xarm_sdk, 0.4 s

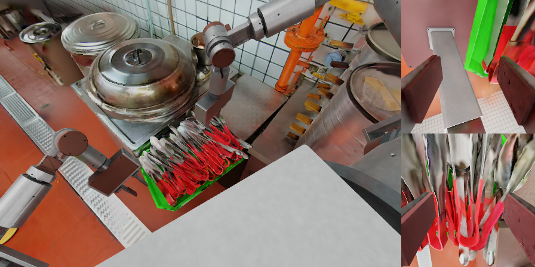R 437 -298 187, 12 -2 -99, 34 -94 6, 56. L 377 50 57, -42 -36 -83, 18 -93 32, 46. Base. Head -30 56. Camera 53 -30 764, 50 -28 -82, -49 -87 0
right.set_servo_cartesian([437.3, -297.5, 187.2, 176.6, -6.0, 20.2])
right.set_gripper_position(566)
left.set_servo_cartesian([376.9, 50.2, 56.9, 159.1, 27.0, 0.9])
left.set_gripper_position(470)
base.move(0.0, 0.0, 0.0)
head.move(-29.9, 55.9)

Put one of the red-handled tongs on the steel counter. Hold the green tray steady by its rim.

right.set_servo_cartesian([441.2, -297.9, 171.8, 176.6, -6.3, 20.3])
right.set_gripper_position(550)
left.set_servo_cartesian([373.8, 43.1, 45.8, 158.8, 26.8, 1.4])
left.set_gripper_position(399)
base.move(-0.1, 0.0, 0.0)
